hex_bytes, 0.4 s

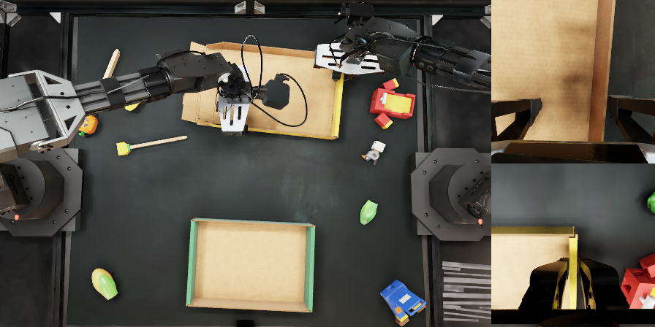R 220 830 263, 1 100 -1, 99 -1 -10, 8. L -14 827 169, 19 97 -18, -5 -17 -98, 66. Camera 847, 0 100 7, 100 0 0

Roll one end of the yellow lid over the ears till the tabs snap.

7FE804805800800800FFF7FF7F880180680E7EF005
